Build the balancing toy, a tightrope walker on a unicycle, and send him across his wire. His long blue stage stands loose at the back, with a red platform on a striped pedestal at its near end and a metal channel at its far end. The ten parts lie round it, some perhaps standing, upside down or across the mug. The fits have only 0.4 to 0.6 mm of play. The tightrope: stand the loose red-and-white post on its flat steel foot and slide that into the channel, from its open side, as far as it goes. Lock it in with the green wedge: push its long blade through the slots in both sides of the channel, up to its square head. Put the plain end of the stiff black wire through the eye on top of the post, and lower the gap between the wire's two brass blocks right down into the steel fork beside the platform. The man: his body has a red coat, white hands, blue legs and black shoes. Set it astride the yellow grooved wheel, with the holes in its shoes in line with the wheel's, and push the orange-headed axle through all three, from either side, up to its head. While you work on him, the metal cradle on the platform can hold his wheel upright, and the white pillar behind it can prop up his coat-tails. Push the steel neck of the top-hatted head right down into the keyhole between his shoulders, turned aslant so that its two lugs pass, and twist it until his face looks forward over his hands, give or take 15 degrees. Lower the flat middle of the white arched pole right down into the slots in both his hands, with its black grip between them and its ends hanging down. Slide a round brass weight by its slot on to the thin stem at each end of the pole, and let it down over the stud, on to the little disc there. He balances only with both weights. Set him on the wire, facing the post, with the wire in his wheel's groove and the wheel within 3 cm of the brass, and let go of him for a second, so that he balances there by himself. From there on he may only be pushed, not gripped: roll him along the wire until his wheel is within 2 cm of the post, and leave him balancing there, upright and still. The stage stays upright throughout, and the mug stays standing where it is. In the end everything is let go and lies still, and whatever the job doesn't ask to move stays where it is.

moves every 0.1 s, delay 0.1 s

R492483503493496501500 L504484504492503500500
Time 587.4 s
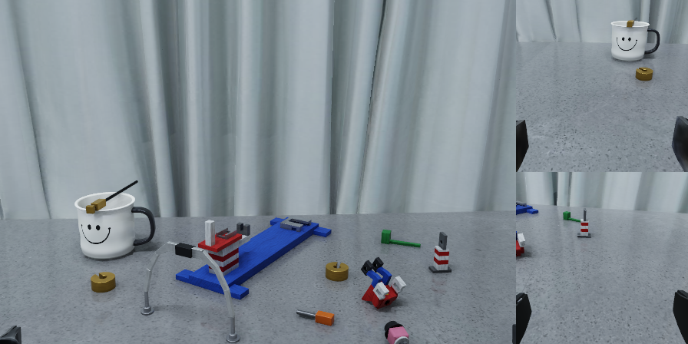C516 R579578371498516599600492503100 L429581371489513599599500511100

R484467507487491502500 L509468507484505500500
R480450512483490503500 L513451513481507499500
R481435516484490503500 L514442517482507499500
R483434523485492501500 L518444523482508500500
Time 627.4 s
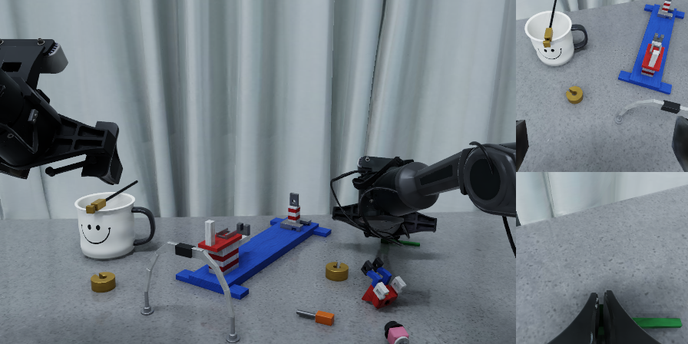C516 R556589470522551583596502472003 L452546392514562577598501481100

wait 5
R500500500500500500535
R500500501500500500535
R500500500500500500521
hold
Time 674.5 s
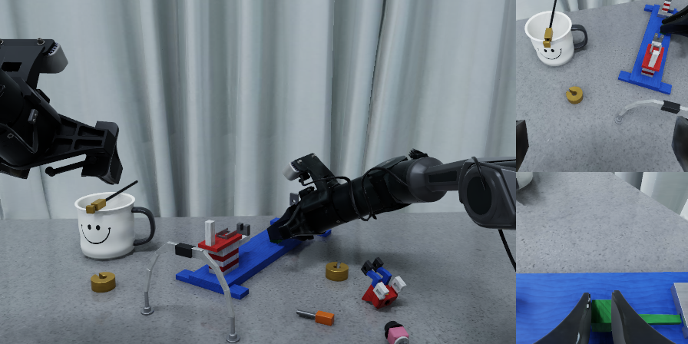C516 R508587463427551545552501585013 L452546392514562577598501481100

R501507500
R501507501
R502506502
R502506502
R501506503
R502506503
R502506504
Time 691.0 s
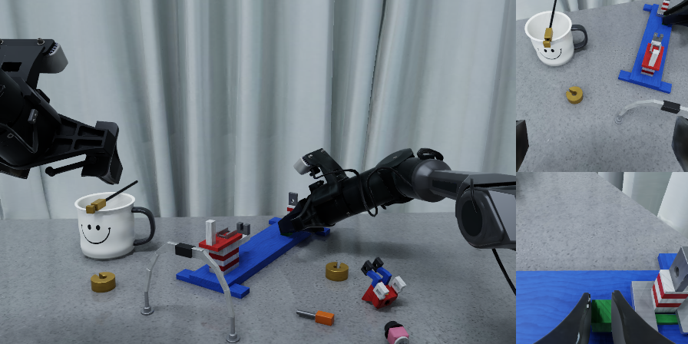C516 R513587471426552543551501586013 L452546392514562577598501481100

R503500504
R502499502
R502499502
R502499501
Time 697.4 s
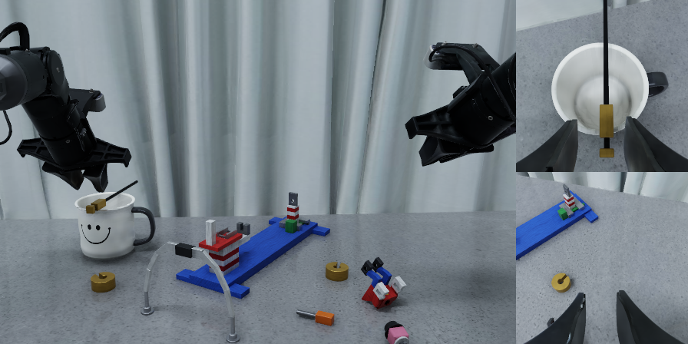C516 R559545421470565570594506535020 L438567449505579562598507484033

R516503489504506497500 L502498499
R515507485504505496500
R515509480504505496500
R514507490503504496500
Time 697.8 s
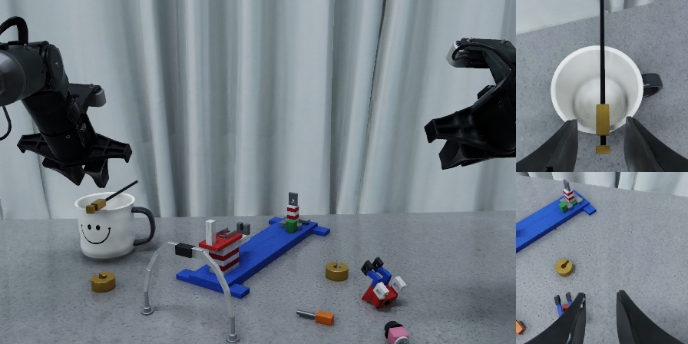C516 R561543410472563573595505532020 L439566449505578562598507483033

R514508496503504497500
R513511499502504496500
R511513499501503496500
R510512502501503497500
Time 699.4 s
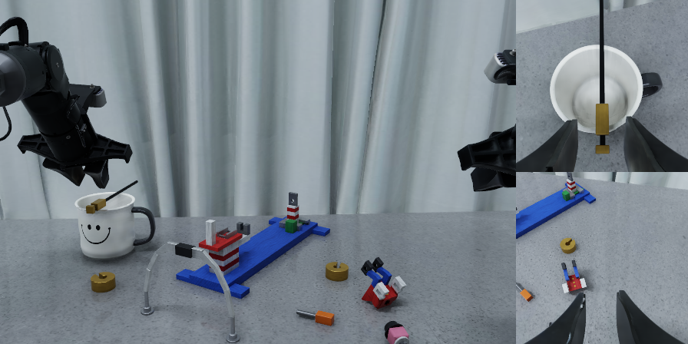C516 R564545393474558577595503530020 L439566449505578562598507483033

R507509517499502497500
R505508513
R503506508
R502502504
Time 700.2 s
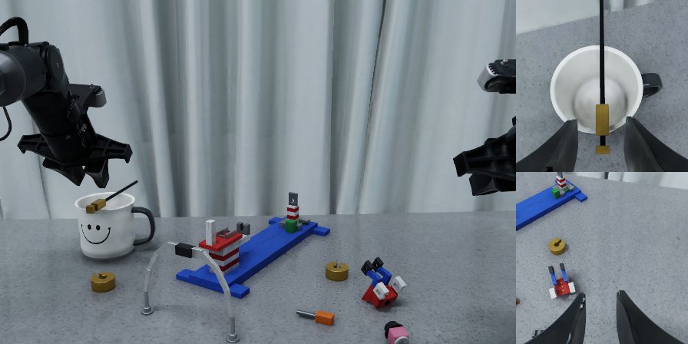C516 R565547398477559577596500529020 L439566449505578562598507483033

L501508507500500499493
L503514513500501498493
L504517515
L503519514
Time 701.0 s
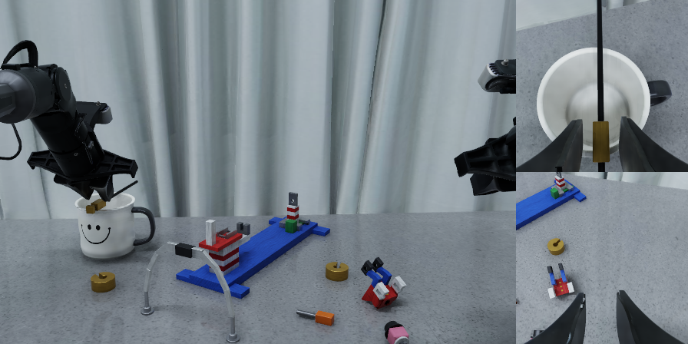C516 R566547398477559577596500528020 L440573454506578562598506482026

L502506507
L502505507
L502505507
L502503505
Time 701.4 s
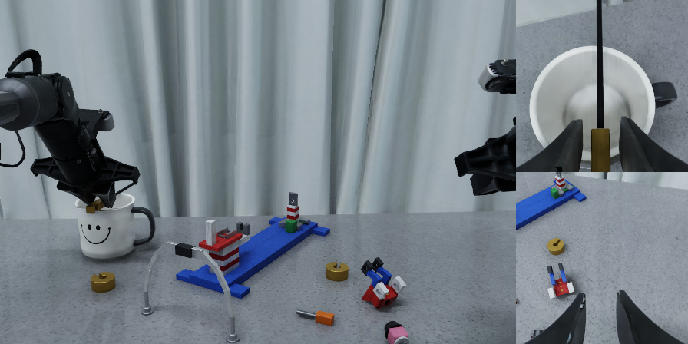C516 R566547398477559577596500528020 L440576455507579561598505482026

L502500504
L502499503
L501499502
L501498502
L501498502
L501498502
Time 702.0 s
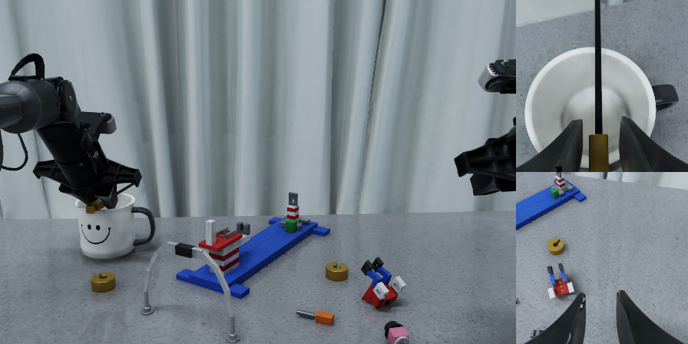C516 R566547398477559577596500528020 L441577456507579561598505482026

hold
hold
hold
hold
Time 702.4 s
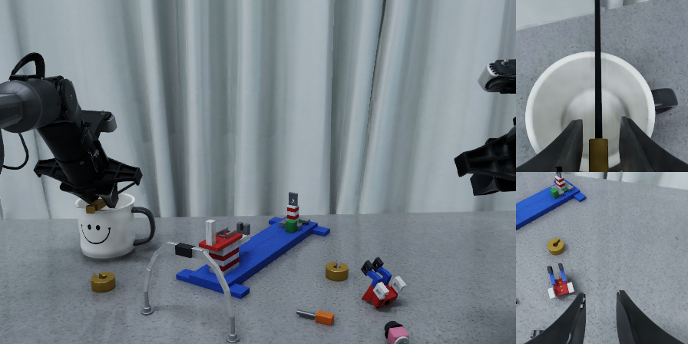C516 R566547398477559577596500528020 L441576457507578562598505482026

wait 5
L499501499499501500474
L500501499499501500474
L499501499499500500488
L499501499499500500489
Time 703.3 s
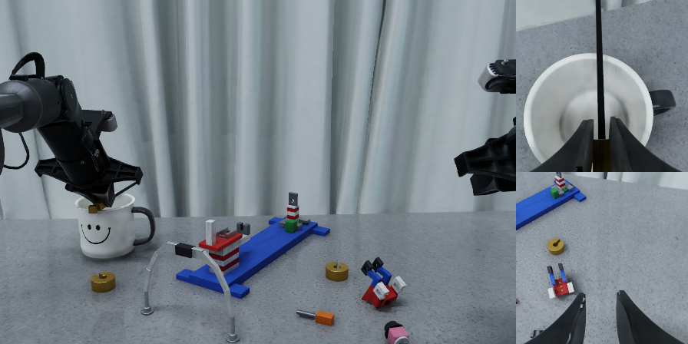C516 R566547398477559577596500528020 L441576457508578562598505482011

L499501499499500500489
hold
hold
hold
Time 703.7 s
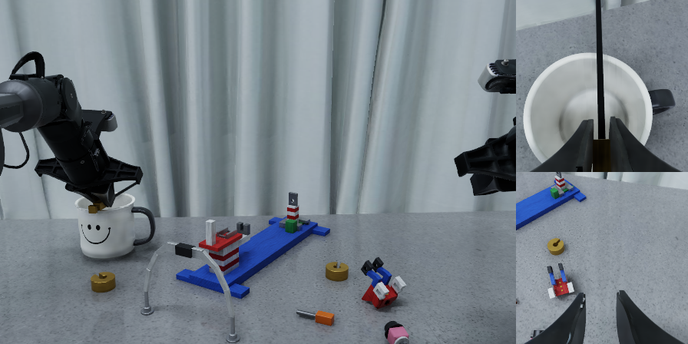C516 R566547398477559577596500528020 L441576457508578562598505482011

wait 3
R504497514505504500500 L500491498
R508494529510507500500 L502481496498500500490
R510494535512508500500 L502476495
R506494535513506500500 L515473498502502500490
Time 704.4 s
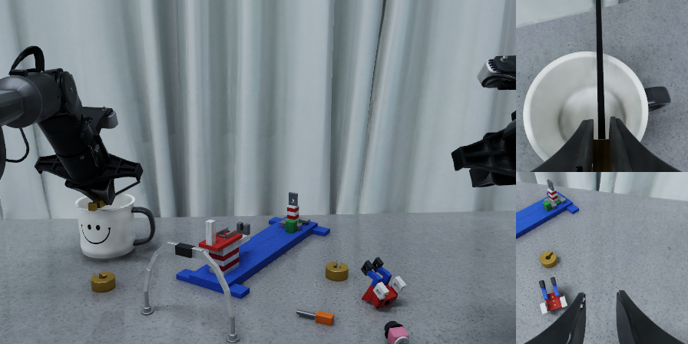C516 R567546403480554582597499524020 L442574456508580559598504481011

R501493532514504500500 L528475501505504500490
R498491532515503500500 L539476503507506499490
R498492522512502500500 L531483502506505499490
R495490519512501500500 L532487501505505499490
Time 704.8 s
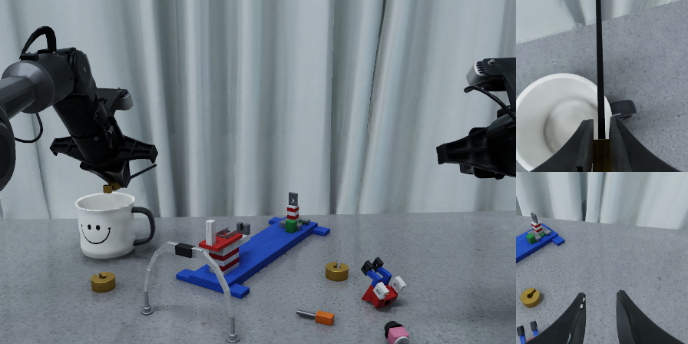C516 R567545414484543589598498519020 L450568456512578561597504476011

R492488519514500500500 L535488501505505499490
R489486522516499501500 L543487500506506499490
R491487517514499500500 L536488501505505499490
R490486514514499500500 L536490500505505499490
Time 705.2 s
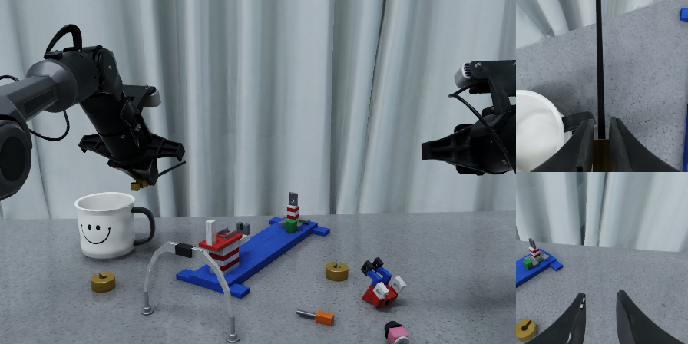C516 R565544421484532593598497517020 L461567455517577561595504469011

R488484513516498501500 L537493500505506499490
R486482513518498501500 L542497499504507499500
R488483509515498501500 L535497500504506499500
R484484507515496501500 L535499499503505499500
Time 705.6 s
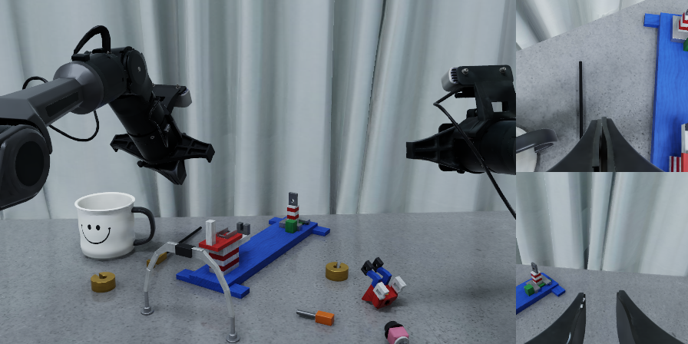C516 R562542427483520597598497518020 L473567454522577560593503462000

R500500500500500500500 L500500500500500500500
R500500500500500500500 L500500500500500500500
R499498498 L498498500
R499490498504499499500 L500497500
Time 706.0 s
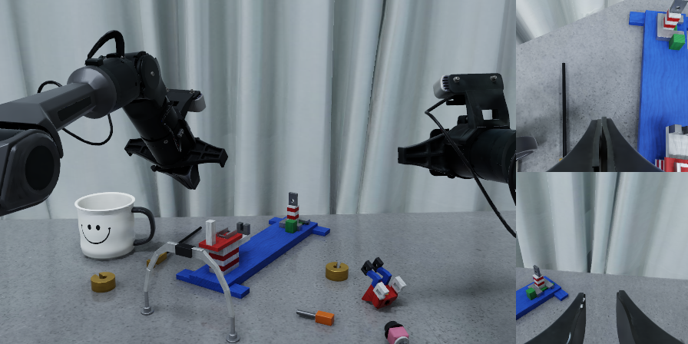C516 R561545429482519597598498518020 L477568454523577559592503460000

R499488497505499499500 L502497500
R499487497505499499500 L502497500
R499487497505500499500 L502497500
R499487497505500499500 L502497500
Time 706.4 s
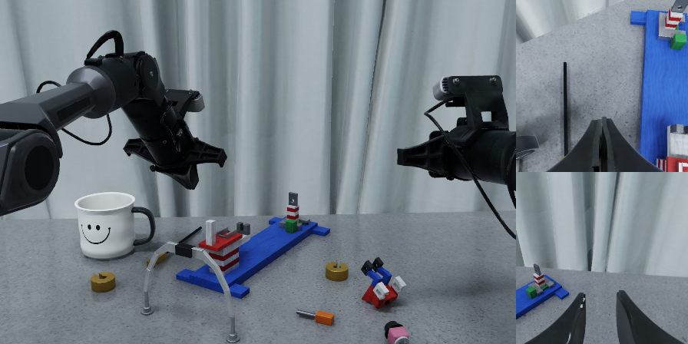C516 R560545429482520596598498518020 L476568454523577559592503460000

R499488497504499498500 L502497500
R499490497503499500500 L502497500
R498492497 L501497500
R499494498 L500498500
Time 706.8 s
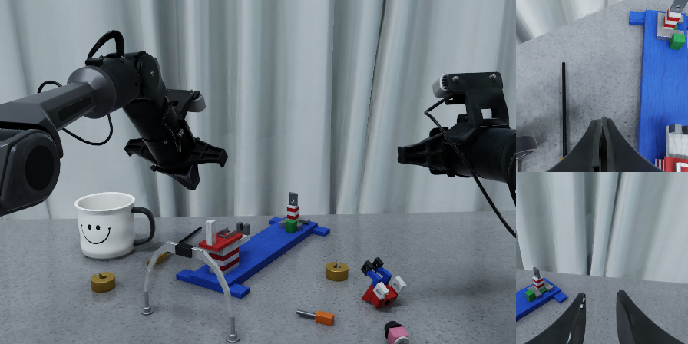C516 R560544429482517597598497519020 L477568454523577559592503460000

R500497499 L500498501
L500498501
hold
hold
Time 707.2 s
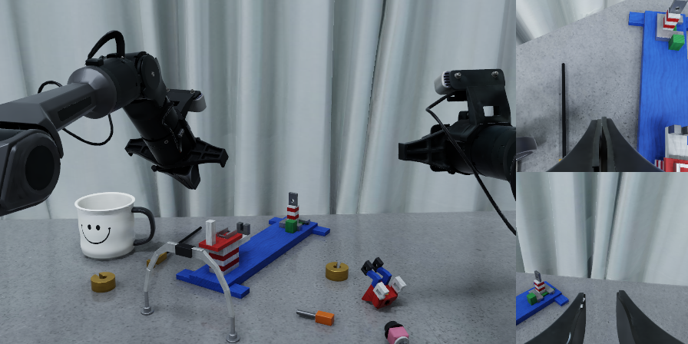C516 R560543428482516597598497519020 L477568454523577559592503460000

L489492491506500498532
L479486483512500495532
L481486486512501496521
L476498496513498496500
L471514501513496497500
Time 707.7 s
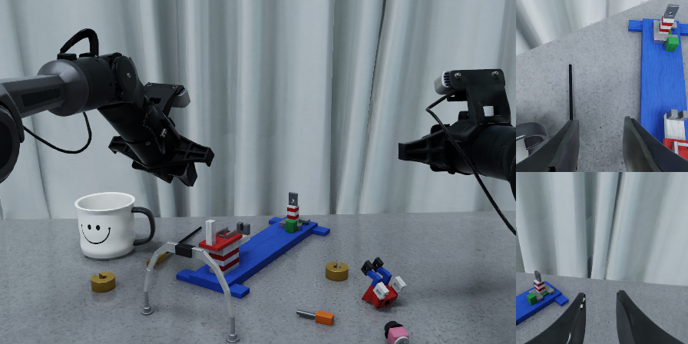C516 R560543428482516597598497519020 L472564449526569567591504460031

L473531499505495499500
L477536497498495500500
L483534495493496501500
L488527496493497500500
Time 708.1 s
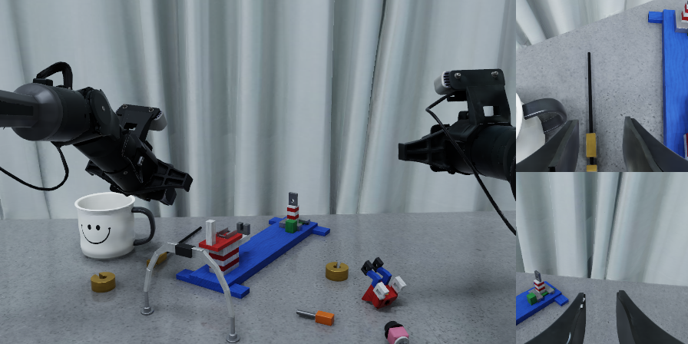C516 R560543428482516597598497519020 L465572446524566571593506464031

L491524497494498500500
L491523498494498500500
L492523498494498500500
L493522499495498500500
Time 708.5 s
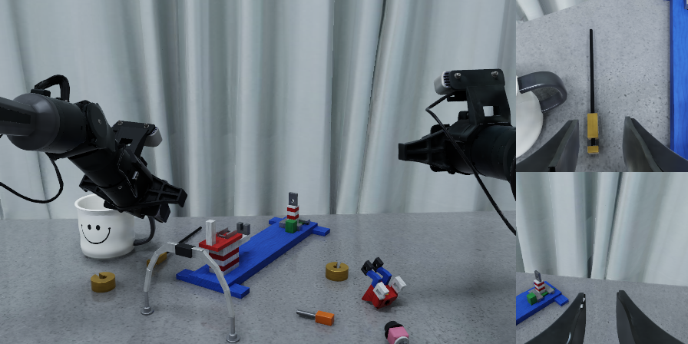C516 R560543428482516597598497519020 L463578444522570568593505465031

L494521500495499500500
L494521501495499500500
L495520501495499500500
L495522500494498500500
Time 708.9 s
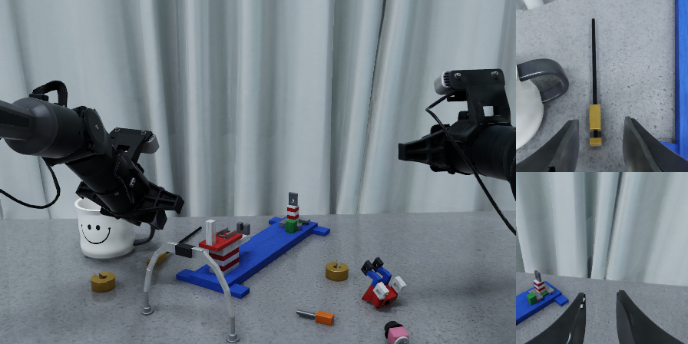C516 R560543428482516597598497519020 L462580443522571567594504465031

L495523500494498500500
L495520500495499500500
L495518500496499501500
L496516501496499500500
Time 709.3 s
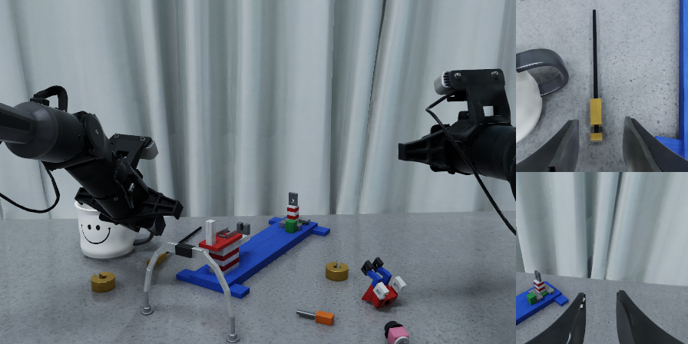C516 R560543428482516597598497519020 L461582443521573565594503466031

L496514501496499500500
L496513501497499500500
L497514501497499500500
L498511501497499500500
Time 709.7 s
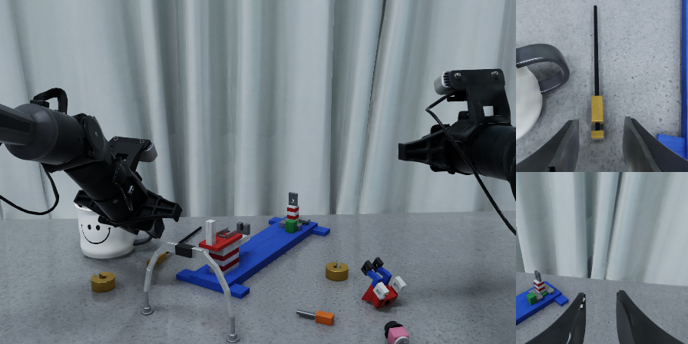C516 R560543428482516597598497519020 L461584443521573565594503466031

L499507501
L499503500
hold
hold
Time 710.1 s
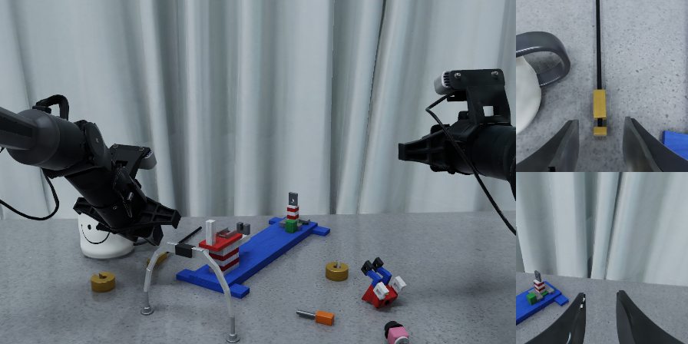C516 R560543428482516597598497519020 L460586443520575563594503466031

hold
L501508503
L502514506
L502515506
L501516505500500500494
L501513504500500501494
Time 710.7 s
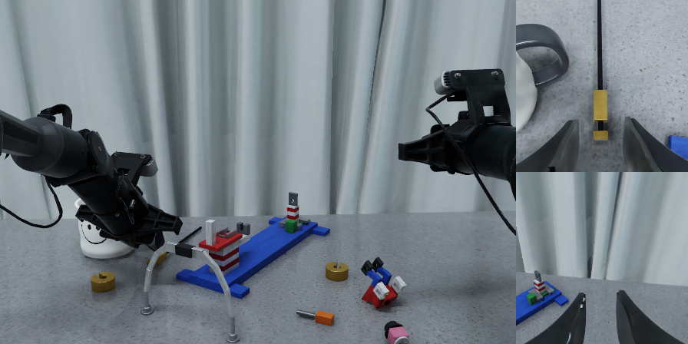C516 R560543428482516597598497519020 L460590444521575563594502467030

L501512504
L501510503
L502509502
L503508502
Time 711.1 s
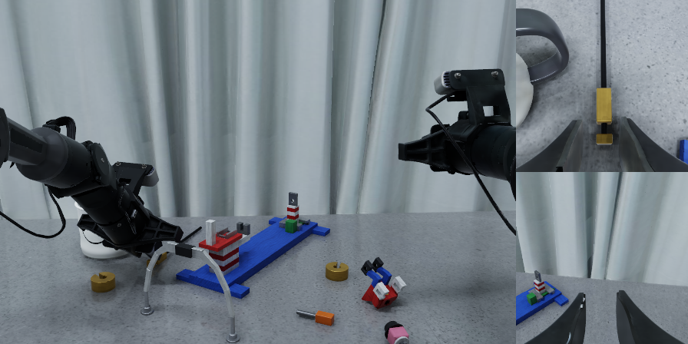C516 R560543428482516597598497519020 L460594446520575563595502468026

L504508502500501500500
L504507502
L504504501
L503501500
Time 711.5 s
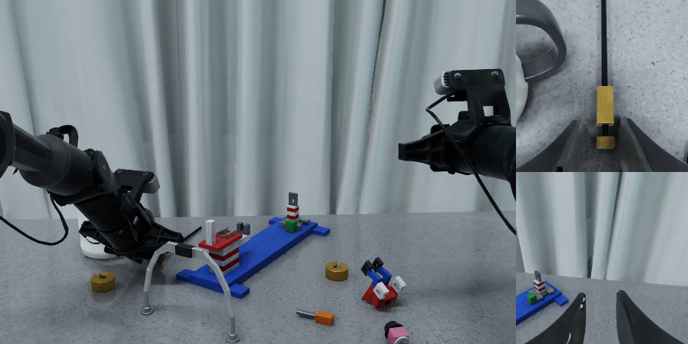C516 R560543428482516597598497519020 L460597446520576562595501468026

L503499500
L503499500
L503499500
L503499500
L503499500
L502499499
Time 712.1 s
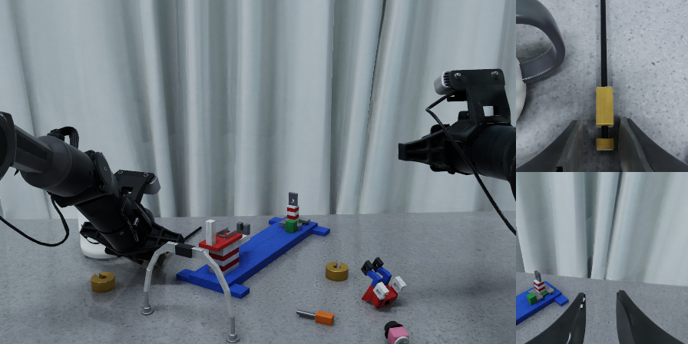C516 R560543428482516597598497519020 L461597446520575562595502468026

hold
hold
hold
L500500500499500500474
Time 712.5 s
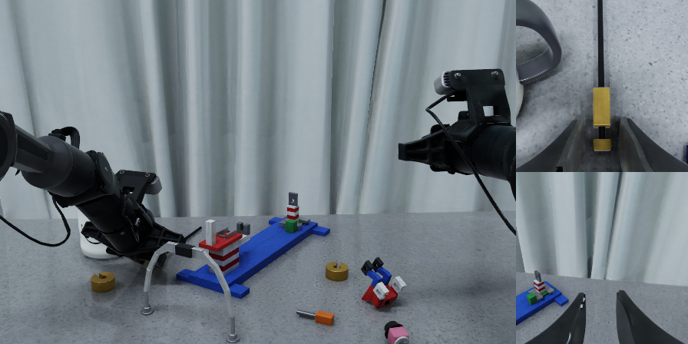C516 R560543428482516597598497519020 L461597446520575562594502467026

L500500500499500500474
L500499500500500500489
L500500500500500500489
L500500500500500501489
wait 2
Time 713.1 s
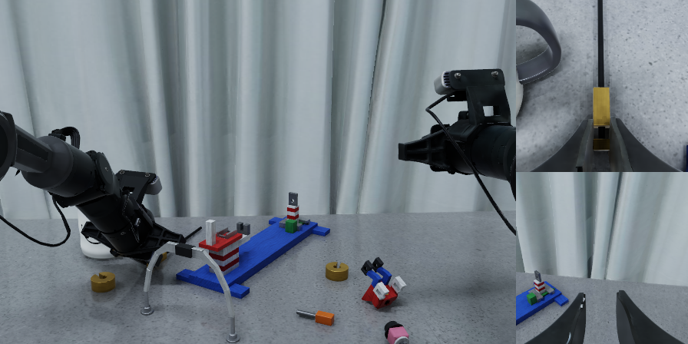C516 R560543428482516597598497519020 L461597446520575562594502467012

hold
hold
L498499494
L496499490
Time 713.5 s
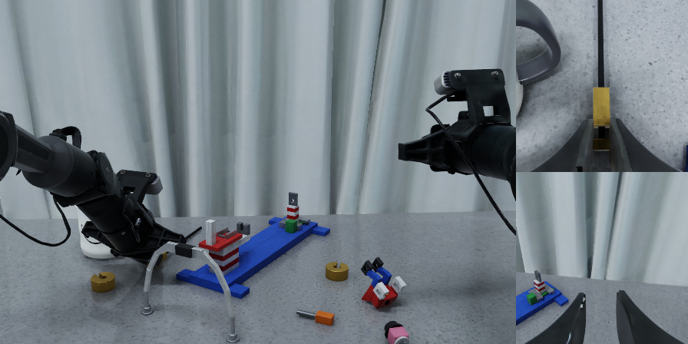C516 R560543428482516597598497519020 L461597446520576562594503467012

L494499488
L494499489
L494500491
L493500492
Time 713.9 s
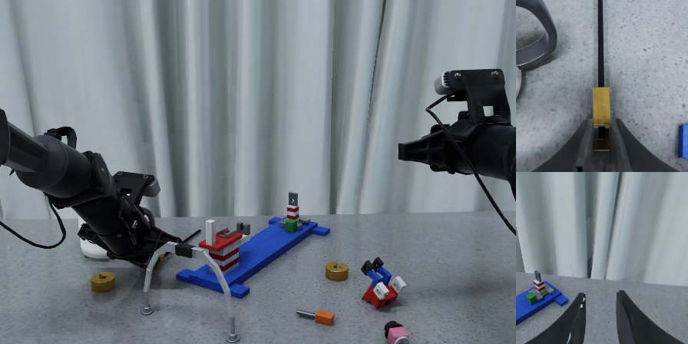C516 R560543428482516597598497519020 L461597443520576562594503466012

L492500492
L492500492
L493500494
L494500497
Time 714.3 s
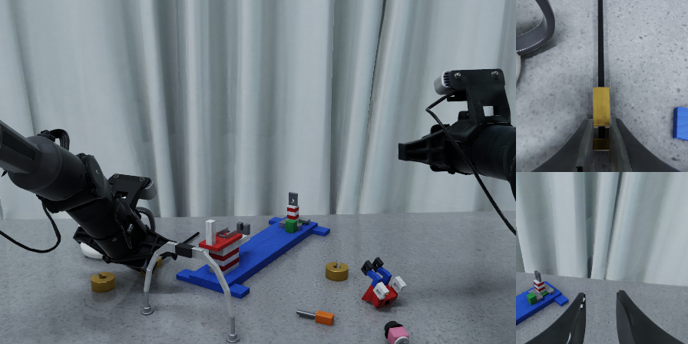C516 R560543428482516597598497519020 L460597440520576562594503466012

L495500499
L496499500
L496499500
L496499500
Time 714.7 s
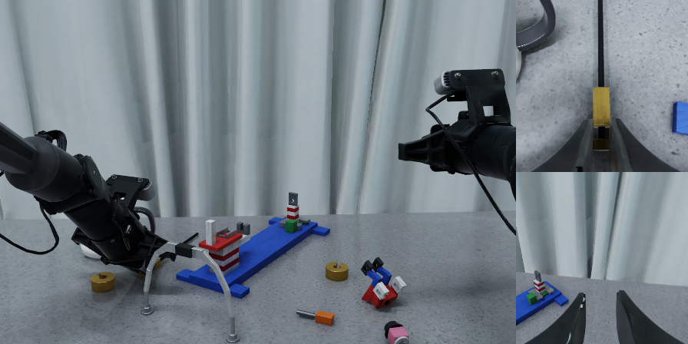C516 R560543428482516597598497519020 L459597439520576562594503466012

L496499501
L498499501
hold
hold
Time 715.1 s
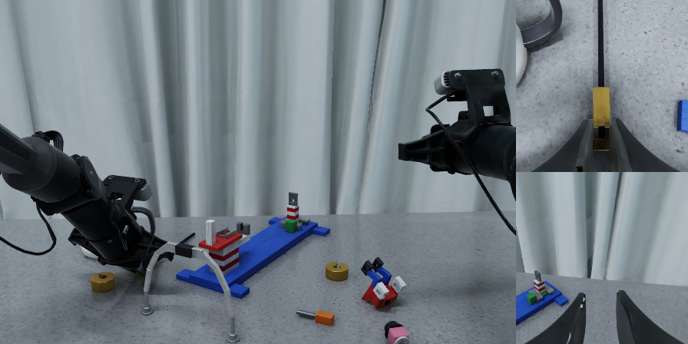C516 R560543428482516597598497519020 L458597439520576562594502467012

hold
L500499501500500500514
L500499501500500500513
L500500500500500500509
hold
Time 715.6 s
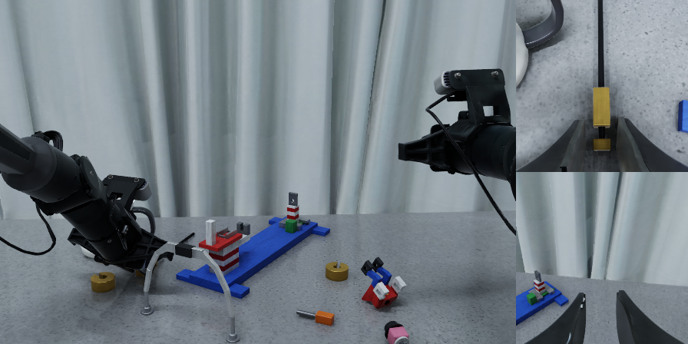C516 R560543428482516597598497519020 L458597439520576562594503467023

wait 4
L502501505499500500500
L504502510
L505503511
L506506509
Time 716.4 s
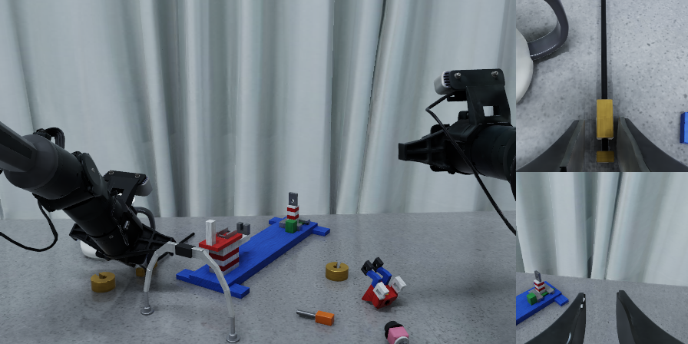C516 R560543428482516597598497519020 L458596442520575564595503468023

L506506507497501501500
L507505506498502501500
L508504506
L508504506
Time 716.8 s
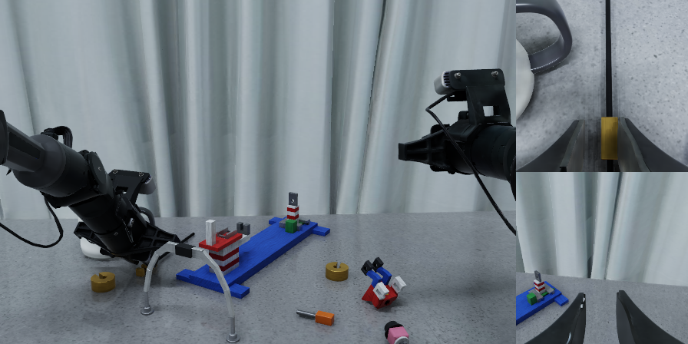C516 R560543428482516597598497519020 L459596445519575563595503468023

L508503505
L506503502
L505503499
L504503498
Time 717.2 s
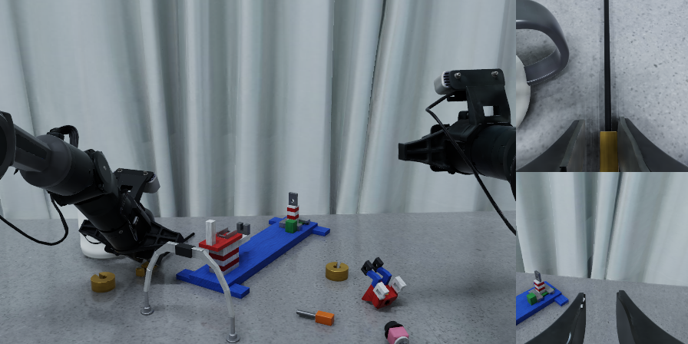C516 R560543428482516597598497519020 L460597447519575563595503468023

L504503498
L504503498
L504502499
L502501499
hold
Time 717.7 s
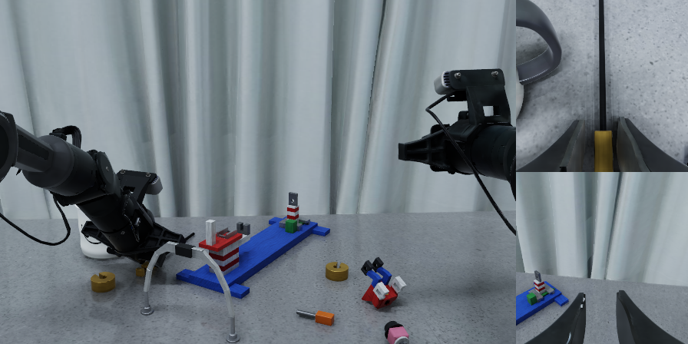C516 R560543428482516597598497519020 L461597446520576562594503467023

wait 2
L500501500
hold
L500501500500500500476
L500501500500500500476
